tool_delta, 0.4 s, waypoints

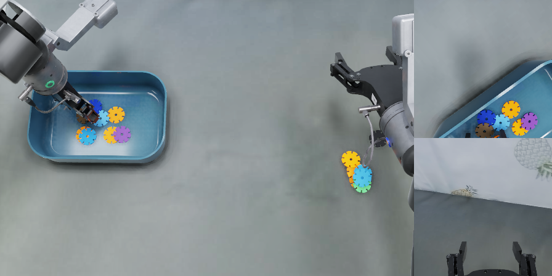R 217 689 314, -11 56 82, 99 1 12, 70. L -252 832 286, 6 100 -3, 82 -7 -57, 45. Camera 864, -3 96 27, 100 3 0

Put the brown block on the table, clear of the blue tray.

L499499516499499500499
